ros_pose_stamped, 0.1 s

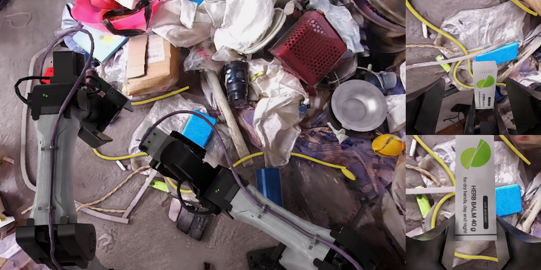R 297 2 149, 66 36 -65, 65 -71 27, 46. L 383 130 197, 22 -18 -96, 63 -72 28, 83. Camera 60 -18 1040, 29 -5 -96, -18 -98 0
right_pose: {position: {x: 0.2968, y: 0.0016, z: 0.1486}, orientation: {x: -0.825, y: -0.382, z: -0.415, w: 0.028}}
right_gripper: {position: 0.0457}
left_pose: {position: {x: 0.3833, y: 0.1302, z: 0.1968}, orientation: {x: 0.925, y: 0.351, z: 0.074, w: 0.123}}
left_gripper: {position: 0.0826}

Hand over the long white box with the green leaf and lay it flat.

right_pose: {position: {x: 0.3036, y: 0.0111, z: 0.1638}, orientation: {x: -0.809, y: -0.393, z: -0.437, w: 0.023}}
right_gripper: {position: 0.0265}
left_pose: {position: {x: 0.3799, y: 0.1105, z: 0.1931}, orientation: {x: 0.918, y: 0.369, z: 0.061, w: 0.135}}
left_gripper: {position: 0.0822}
